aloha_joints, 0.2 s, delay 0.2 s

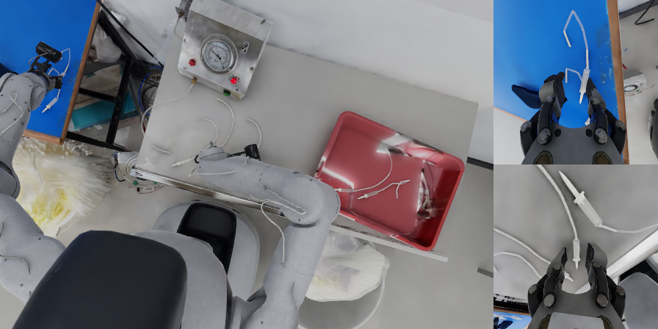R joints 14 -83 -41 -97 158 24 -55, 331 -54 18, 8 -13 -99, -86 -52 0, 36. L joints 29 -30 -14 -45 35 -13 -28, 497 670 33, 47 31 -83, -18 -88 -43, 36. Camera 289 -120 1092, 6 1 -100, 25 -97 0
[0.511, -0.516, -0.236, -0.793, 0.604, -0.221, -0.493, 0.29, 0.242, -1.445, -0.724, -1.689, 2.755, 0.419, -0.953, 0.30]

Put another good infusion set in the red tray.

[0.449, -0.367, -0.273, -1.060, 0.571, -0.170, -0.651, 0.30, 0.227, -1.444, -0.722, -1.679, 2.748, 0.419, -0.954, 0.30]
